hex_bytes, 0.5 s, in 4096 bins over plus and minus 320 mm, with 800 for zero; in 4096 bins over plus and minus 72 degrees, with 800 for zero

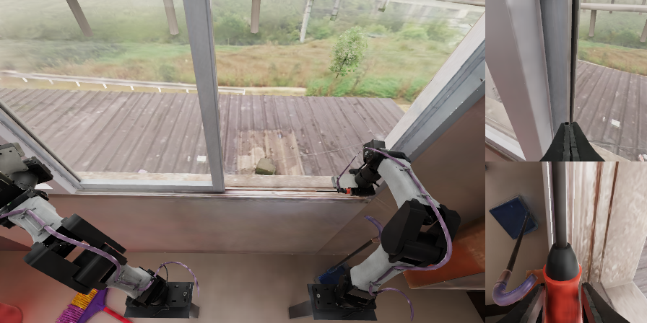R 452 688 425, 6 99 16, 0 -16 99, 25. L -636 503 403, -43 19 88, 90 -1 44, 0. Camera 791, 2 77 63, 100 -3 0

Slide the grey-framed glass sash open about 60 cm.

80D8619838EA8187EFFFF800800800800800800FFF
